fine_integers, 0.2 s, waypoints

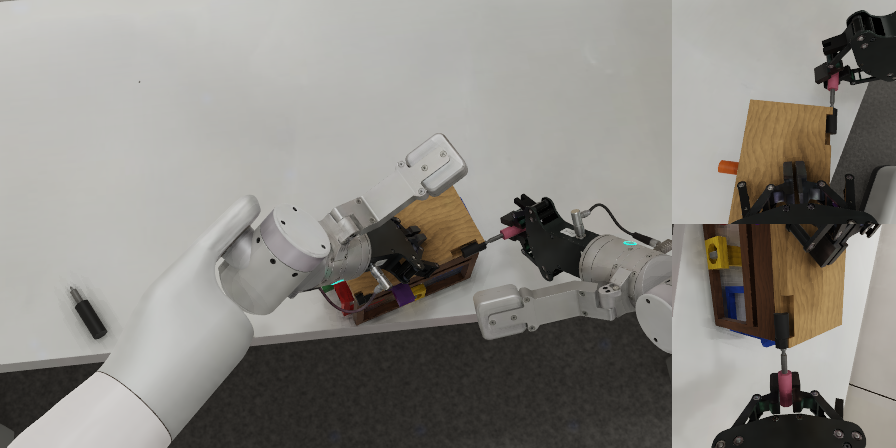R 567 -154 100, 61 38 -69, 67 23 71, 10. L 558 -36 122, 33 -57 -75, -87 -48 -1, 3. Camera 193 89 1060, 38 -5 -92, -12 -99 0
56655,-15374,10033,14563,21890,10176,1007,55827,-3629,12190,22863,-13555,8670,336

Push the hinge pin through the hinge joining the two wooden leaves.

56569,-15096,9933,14561,21906,10165,0,55450,-3407,11511,22922,-13579,8461,360
